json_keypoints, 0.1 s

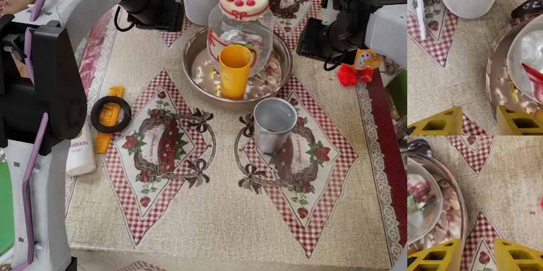R 501 -174 126, 57 11 -81, -9 -98 -20, 27. L 553 132 135, 46 -29 -84, -26 -95 19, 28. Camera -34 10 657, 51 5 -86, 6 -100 -2
{"right": {"points": [432.9, -187.5, 223.8, 503.2, -150.8, 130.7, 499.0, -196.9, 121.4]}, "left": {"points": [497.4, 166.8, 235.7, 546.9, 108.7, 139.9, 559.4, 154.3, 130.9]}}

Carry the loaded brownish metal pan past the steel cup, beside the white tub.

{"right": {"points": [434.2, -187.3, 222.2, 504.9, -149.4, 129.8, 500.9, -196.0, 120.0]}, "left": {"points": [498.8, 166.0, 229.6, 547.4, 108.2, 133.3, 559.3, 153.3, 124.0]}}
